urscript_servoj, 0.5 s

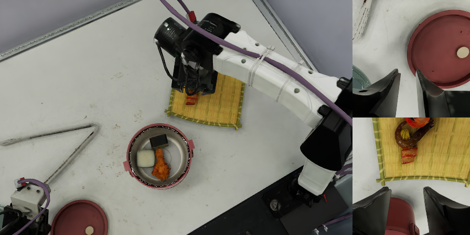R joints 22 113 101 -72 12 59, 363 -169 121, 19 -16 -97, -61 -79 1, 45. L joints 9 75 48 -47 21 50, 243 309 75, 30 -31 -90, -70 -71 1, 22. Camera 158 2 775, 23 -14 -96, -48 -88 1
servoj([0.3805, 1.9767, 1.7657, -1.2561, 0.2182, 1.0358]) # right
rq_move(123) # right
servoj([0.1537, 1.3175, 0.8344, -0.8213, 0.3681, 0.8686]) # left
rq_move(192) # left

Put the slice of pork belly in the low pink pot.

servoj([0.3504, 2.0002, 1.7642, -1.2212, 0.2273, 1.0128]) # right
rq_move(127) # right
rq_move(193) # left
